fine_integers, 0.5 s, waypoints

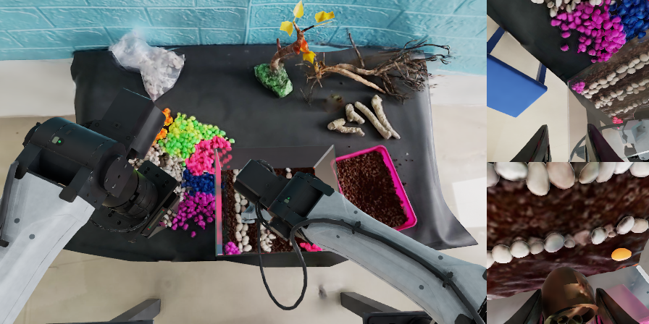R 255 -97 50, 20 -28 -94, 98 -3 21, 36. L 227 153 174, -18 -22 -96, 79 -61 -1, 26. Camera 174 37 729, 24 -2 -97, -3 -100 1
25450,-9738,4954,20318,19191,-733,3555,22656,15304,17414,26903,13244,-3944,2588

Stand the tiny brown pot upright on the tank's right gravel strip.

25181,-9913,4440,20423,19310,-779,3190,22661,15295,17429,26894,13254,-3950,2504
